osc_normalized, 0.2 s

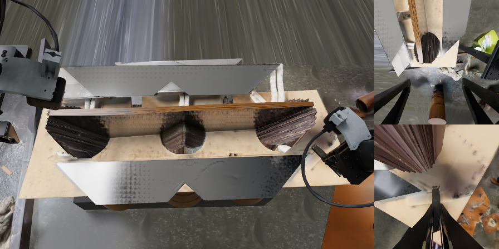R 269 -318 14, 34 23 -91, 54 -84 -1, 14. L 292 264 191, 6 1 -100, -100 0 -6, 98. Camera 58 6 547, 49 -2 -87, -3 -100 1

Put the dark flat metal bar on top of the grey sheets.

[-0.034, 0.006, 0.184, 0.003, 0.005, -0.002, 0.90, 0.000, 0.000, 0.000, 0.000, 0.000, 0.000, -1.00]
